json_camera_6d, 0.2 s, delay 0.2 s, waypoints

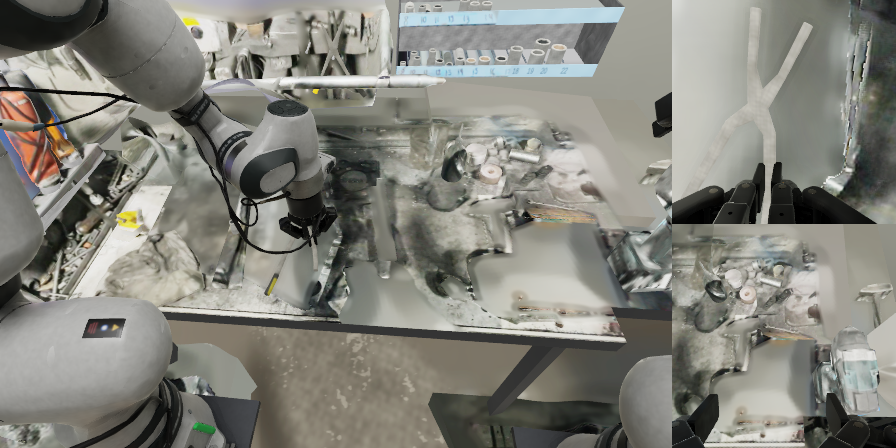R 458 -119 475, 13 20 97, 99 2 -14, 89. L -56 38 881, 7 66 75, 97 -22 11, 10. Camera 699, -7 -66 -75
{"right": {"position": [0.458, -0.119, 0.475], "rotation": [0.050, -0.979, 0.199, 0.991, 0.023, -0.135], "gripper": 0.089}, "left": {"position": [-0.056, 0.038, 0.881], "rotation": [-0.239, -0.716, 0.655, 0.969, -0.224, 0.109], "gripper": 0.010}}

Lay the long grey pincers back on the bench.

{"right": {"position": [0.458, -0.119, 0.475], "rotation": [0.050, -0.979, 0.199, 0.991, 0.023, -0.135], "gripper": 0.089}, "left": {"position": [-0.056, 0.038, 0.883], "rotation": [-0.239, -0.720, 0.652, 0.969, -0.225, 0.107], "gripper": 0.036}}
